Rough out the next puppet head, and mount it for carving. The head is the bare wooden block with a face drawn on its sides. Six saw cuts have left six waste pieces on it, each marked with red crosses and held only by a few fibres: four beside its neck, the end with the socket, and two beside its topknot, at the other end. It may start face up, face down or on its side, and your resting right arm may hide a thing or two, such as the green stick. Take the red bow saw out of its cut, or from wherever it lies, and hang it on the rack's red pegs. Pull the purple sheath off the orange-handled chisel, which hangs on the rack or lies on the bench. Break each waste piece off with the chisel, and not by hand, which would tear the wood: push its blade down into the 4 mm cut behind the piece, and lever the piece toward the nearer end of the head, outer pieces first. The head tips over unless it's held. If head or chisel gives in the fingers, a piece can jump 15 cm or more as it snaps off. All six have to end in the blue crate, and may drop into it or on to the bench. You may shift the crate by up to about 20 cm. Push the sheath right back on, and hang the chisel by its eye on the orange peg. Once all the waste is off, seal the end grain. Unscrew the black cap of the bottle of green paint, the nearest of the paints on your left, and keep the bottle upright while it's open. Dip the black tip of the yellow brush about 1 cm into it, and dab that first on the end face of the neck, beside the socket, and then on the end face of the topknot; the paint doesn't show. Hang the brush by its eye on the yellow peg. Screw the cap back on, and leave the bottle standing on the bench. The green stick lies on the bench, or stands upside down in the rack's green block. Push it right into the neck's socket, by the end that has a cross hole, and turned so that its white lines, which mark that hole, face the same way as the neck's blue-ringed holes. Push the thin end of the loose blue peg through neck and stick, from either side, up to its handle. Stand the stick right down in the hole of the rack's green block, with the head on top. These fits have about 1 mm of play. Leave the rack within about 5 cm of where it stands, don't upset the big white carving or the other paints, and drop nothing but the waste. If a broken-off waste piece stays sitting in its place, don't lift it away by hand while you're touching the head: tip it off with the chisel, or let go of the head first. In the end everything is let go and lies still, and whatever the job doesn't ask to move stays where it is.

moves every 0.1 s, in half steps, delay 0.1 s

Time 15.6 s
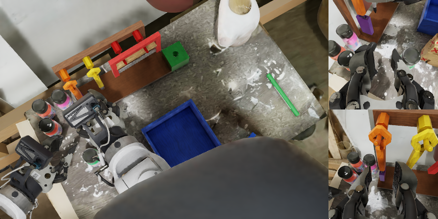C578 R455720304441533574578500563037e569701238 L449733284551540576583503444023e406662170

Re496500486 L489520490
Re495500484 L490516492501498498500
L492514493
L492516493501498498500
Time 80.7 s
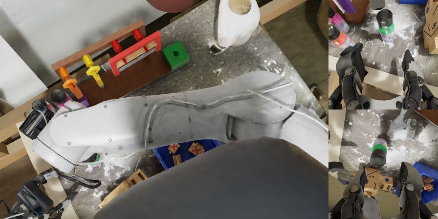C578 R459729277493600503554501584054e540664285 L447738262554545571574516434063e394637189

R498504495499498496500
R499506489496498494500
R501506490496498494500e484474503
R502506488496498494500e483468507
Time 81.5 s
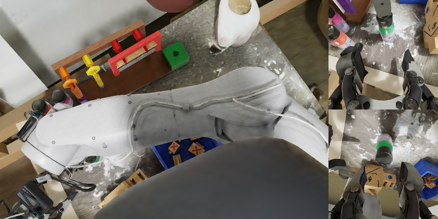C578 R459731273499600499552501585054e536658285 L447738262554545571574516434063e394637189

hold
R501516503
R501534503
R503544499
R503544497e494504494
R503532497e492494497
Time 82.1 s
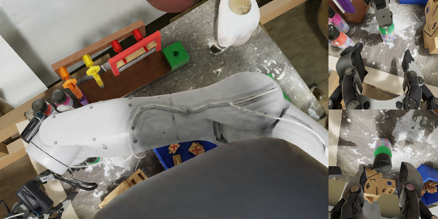C578 R459737274499600499552501585054e536660284 L447738262554545571574516434063e394637189

R502518505
R501506504503500499460
R500502500500500500460
R501500498500500500460
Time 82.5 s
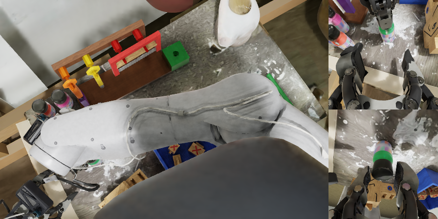C578 R459740274499600500552501585038e535660284 L447738262554545571574516434063e394637189

R500500500500500500466
R500500500500500500466
R500500500500500500466
R501474503 L508494520511496487500
R500448506 L518486540520492473500
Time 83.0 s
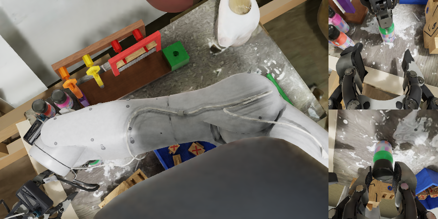C578 R459740274499600500552500585035e535659284 L447737263554542572574516435063e395638189

R494436525500498500490 L518492540517492474500
R492436542502496501490e496442524 L516496535516494478500
R493444546502496501490e497440522 L513496530515496482500
R494454549 L514498528513496481500
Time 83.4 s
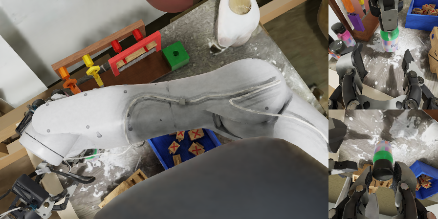C578 R458728277500600498550502586035e535651288 L450734271557522579580510440063e397646196

R497464541502498501490 L512496527513494481500
R497472528 L513496523511494485500
R497478522e497466508 L509498516508496488500
R499488510e496466505 L507498515508498488500
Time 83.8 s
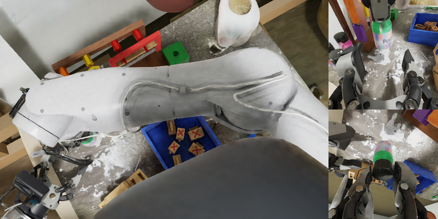C578 R457722284499600499549501587035e534645290 L453732277555508583583505444063e401654200

R501494511 L505498516508498490500
R501498504 L506500515505498491500
L504498512504498493500e510522495
L504498512504496493500e511522493
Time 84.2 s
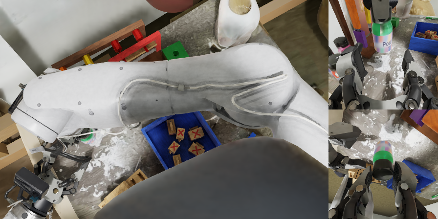C578 R457721285499600500549501587035e534641290 L454731280555499584584502445063e404659202

Re496480501 L502498511505496491500
Re496476501 L505498510505498491500
R502498507 L504500508
R501498504
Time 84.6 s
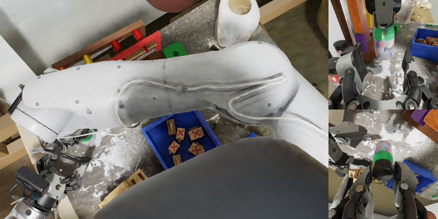C578 R457721285499600499549501587035e533639290 L455731282553493584585499447063e406662202

hold
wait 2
L511500518
L521498537
L529492546
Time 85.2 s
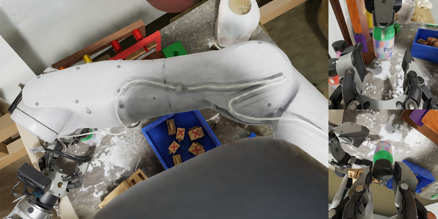C578 R457721285499600500549501587035e533639290 L457731284553493585585499447063e406663203

L524492542
L516494529
Re496484499 L507498517e505508498
Re496482499 L504500512e504508495
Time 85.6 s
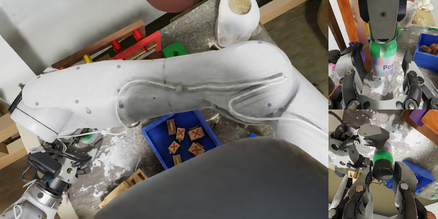C578 R457721285499600499549501587035e533638290 L461730291553493584585499447063e408664207

R500498506 L501500504500498500460
L500500500500500500460
L502500501500500500460
L500500500500500500460
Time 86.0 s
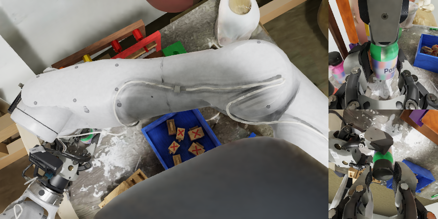C578 R457721285499600500549501587035e533636290 L461730292553493585585499447041e409665206

L500500500500500500460
L500500500500500500460
R500500500500456500490
R500500500500414500490 L500502500
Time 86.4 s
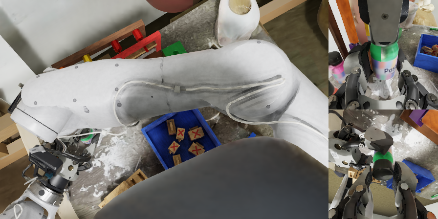C578 R457721286499600499543501590035e533636290 L461730292553493585585499447041e409665206

R503500499502404501490
R502500501502404501490
R500500500500404500490 L502502501
R500500500502404501490
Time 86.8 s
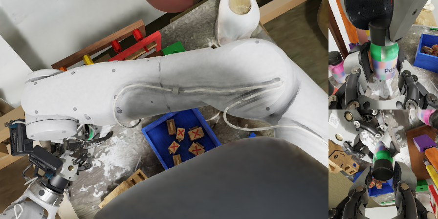C578 R458721286499600499473501596035e532633290 L461730292553493585585499447041e409665206

R500500500502406501490
R500500500500406500490
R500500500500446500490
R500500500500490500490e504510501
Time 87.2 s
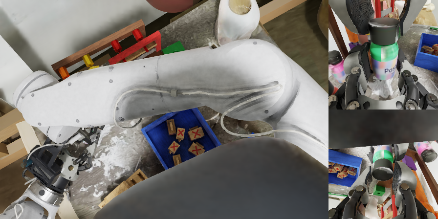C578 R458721286500600499419501559035e531631290 L461730292553493585585499447041e409665206

R500490500e505508504
R501484498
R499482497
R498488499
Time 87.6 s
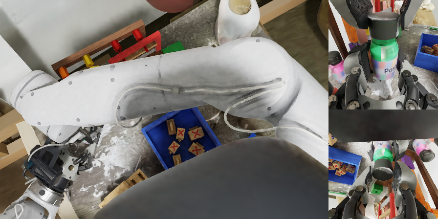C578 R458719286500600499418501557035e532631290 L461730292553493585585499447041e409665206

R498490499
R499488497
R499486497
R500486500
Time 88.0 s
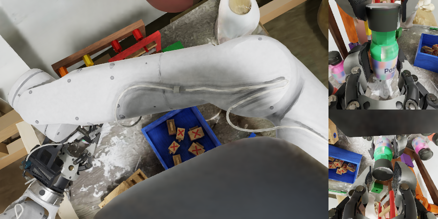C578 R458717286500600499418501557035e532630290 L461730292553493585585499447041e409665206

R501488503
R499492502
hold
hold
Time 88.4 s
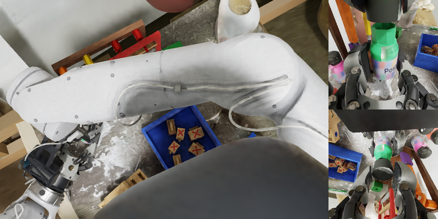C578 R458715286500600499418501557035e533629291 L461730292553493585585499447041e409665206

hold
R528490505500510500490
R556482510500520500490
R571492522500522500490
R571504528500522500490
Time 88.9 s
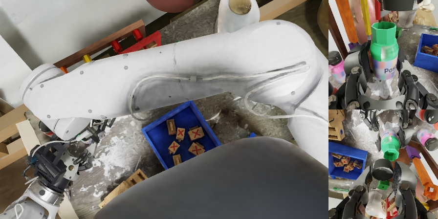C578 R465713287499600499424500565035e538627294 L461730292553493585585499447041e409665206

R567510527500522500490
R558528528500520500490
R549546529498516499490
R545554528498514499490e530516512
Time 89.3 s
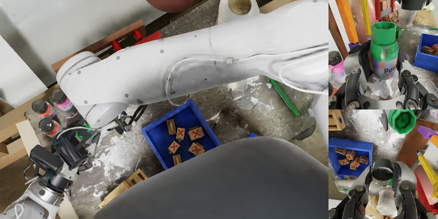C578 R476716293499600499434500575035e549626300 L461730292553493585585499447041e409665206

R537558527498512499490e522522510
R534562531499510497490
R531564527499510497490
R531566527500510500490
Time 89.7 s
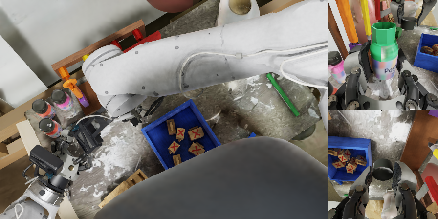C578 R483727299499600499440500580035e554631302 L461730292553493585585499447041e409665206

R531566527500510500490
R533564528499510497490
R529562527498510499490
R526558524498508499490
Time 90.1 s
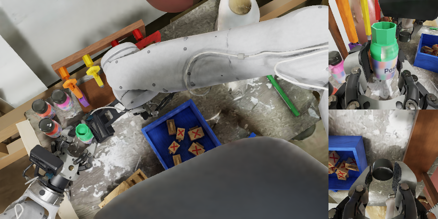C578 R488739305499600499445500584035e556637302 L461730292553493585585499447041e409665206

R526550517499506497490
R519540513498506499490e511532498
R513526506e511524499
R508524503
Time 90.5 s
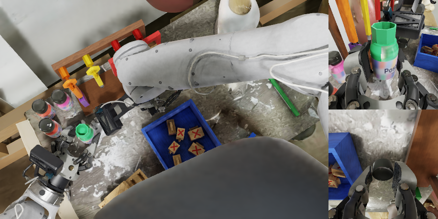C578 R492748309499600499448501586035e557643302 L461730292553493585585499447041e409665206

R502522501
R503522499
R503520497
R505520498
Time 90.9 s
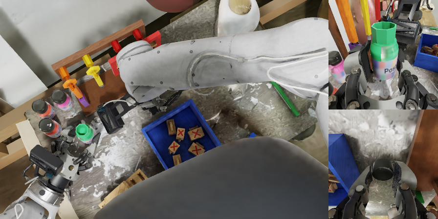C578 R492751309499600498449501586035e557645301 L461730292553493585585499447041e409665206

R505520498
R503514497
R501512496
R501512498
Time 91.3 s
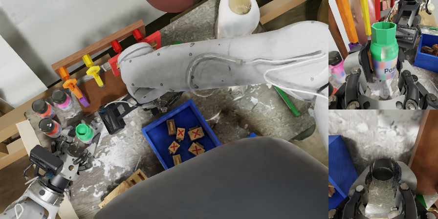C578 R493754310499600498449501586035e557647301 L461730292553493585585499447041e409665206

R503510497
R503506497
R501504496
R501504496
R501504496
R501504496
R501504496
hold
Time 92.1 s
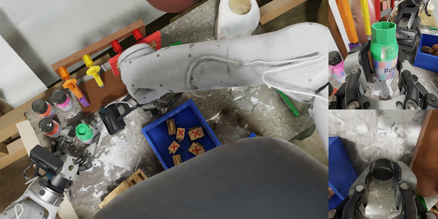C578 R493755309499600498449501586035e557647300 L461730292553493585585499447041e409665206

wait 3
R500500500500500500518
R500500500500500500518
R500500500500500500515
hold
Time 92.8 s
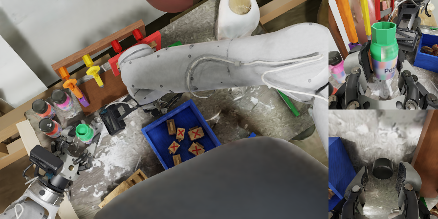C578 R493755309499600498449501586050e557647300 L461730292553493585585499447041e409665206

hold
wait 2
R500472500502502501500
R498444499501504503500
R487438502502514513474
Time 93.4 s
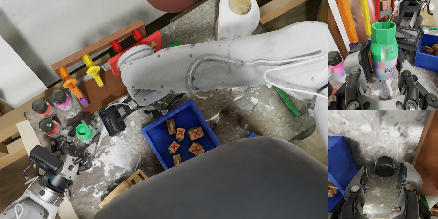C578 R493752308499600498450501586051e558646301 L461730292553493585585499447041e409665206

R480448502505524523474
R480458495504526525484
R479460493504526525500
R479462495504526527500
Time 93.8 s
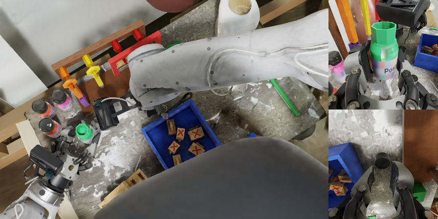C578 R489743308484599503465491593026e566642304 L461730292553493585585499447041e409665206

R481464494502526526500
R482466496502528524500
R482468496504528525500
R483472494505526523500e535522497
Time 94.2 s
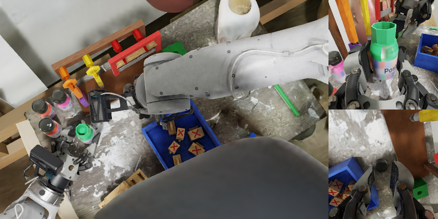C578 R484736307467594511487484598026e574642305 L461730292553493585585499447041e409665206

R485474495503526522500e532526494
R485476495502528524500
R484476499503528522500
R484478497503526522500
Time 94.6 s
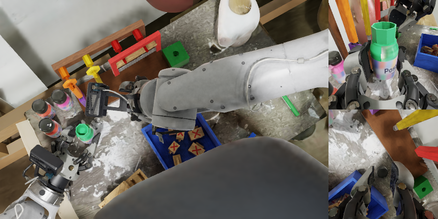C578 R480731307455587523511480597026e580646304 L461730292553493585585499447041e409665206

R484478499505528523500
R485482499503528522500
R484482499503528522500
R487484502504528520500
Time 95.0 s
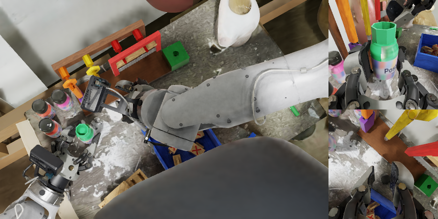C578 R476726307448577537534480592026e581652302 L461730292553493585585499447041e409665206

R484484499504526520500
R483484501503528522500e498556476
R484484499503528522500e503582459
R487488495501528522500
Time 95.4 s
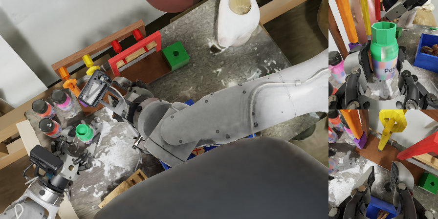C578 R473722309446566551556482581026e581662297 L461730292553493585585499447041e409665206

R487492495499530521500
R489498494497532522500e495626384
R489498494497532522500
R490500492497530522500
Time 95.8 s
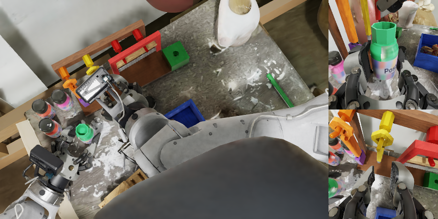C578 R470717311448555566573489567026e580684280 L461730292553493585585499447041e409665206

R487496495499530523500
R491502495498518512500e474542421
R496508492495506502500
R502504501
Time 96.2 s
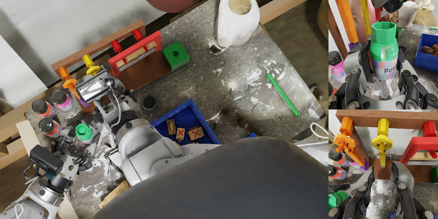C578 R467716310453549573584498555026e575695263 L461730292553493585585499447041e409665206

hold
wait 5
R491512514
R480524529500502500500
R475526536e464512464
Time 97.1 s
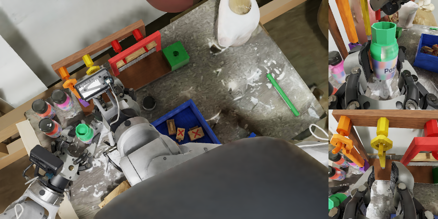C578 R466718312453549573584499554026e574696261 L461730292553493585585499447041e409665206

R473524535497504501500e460512457
R485520520495504502500
R490512511
R494504504500500500474e488504479
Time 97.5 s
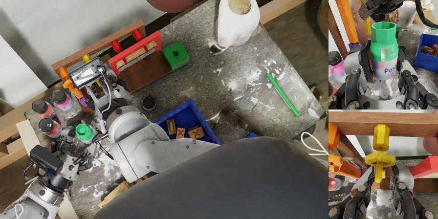C578 R462722318454550574585499553026e568697256 L461730292553493585585499447041e409665206

R497500501500502500474e490504480
R499500497497502501487
R499500497500500500489
R498500499500500500489
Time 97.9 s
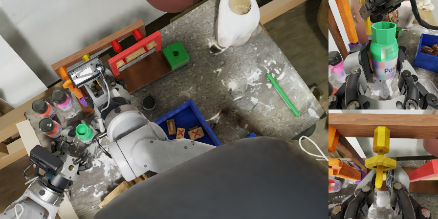C578 R462722319455550574585499553012e567698254 L461730292553493585585499447041e409665206

R498500499500500500489
R501496496
R502492494
R505492487e500508468
R508494482e501512454
R512494472
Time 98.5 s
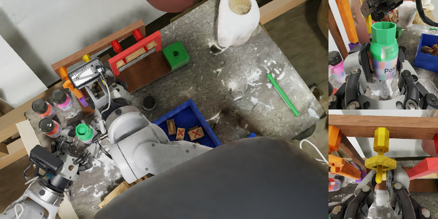C578 R463721317455549574585498553012e568698252 L461730292553493585585499447041e409665206

R513488473
R519472458499494502490
R524462443500490500490e533510454
R510432446502478501490e527506469
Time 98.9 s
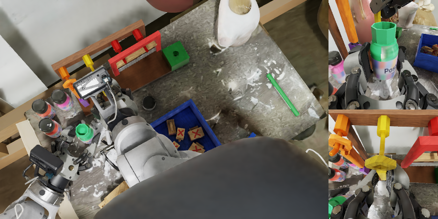C578 R466717310453550573584499555012e571700247 L461730292553493585585499447041e409665206

R495410452497470503490
R479400457501466503490
R464408452503464503490
R451422439503462503490
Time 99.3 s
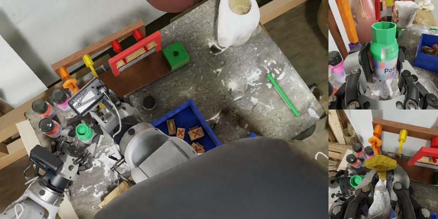C578 R464702299438551560569499572012e574700247 L461730292553493585585499447041e409665206

R447428438503462503490
R464460458503476503490
R482486483503490503490
R491506490
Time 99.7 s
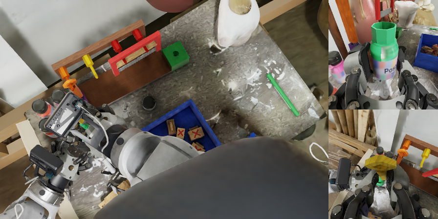C578 R457692289427549547553499585012e571699251 L461730292553493585585499447041e409665206

R491510490500496500490
R491510489500494500490
R492508491
R498504495
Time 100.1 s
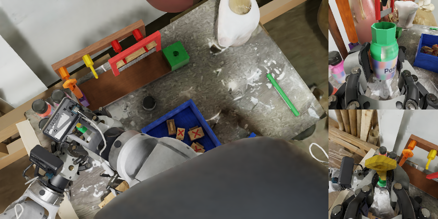C578 R455694288425549544551499586012e571699251 L461730292553493585585499447041e409665206

R499502496
hold
hold
R498498499
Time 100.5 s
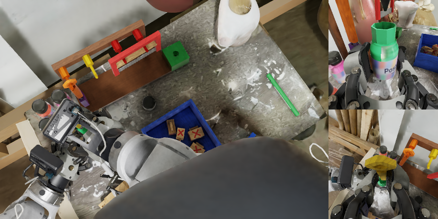C578 R455694287425550544550499586012e571699251 L461730292553493585585499447041e409665206

R498496499
R499498497
hold
R498508499
R496518499499500502490
R498526499
R501526498
R501524498
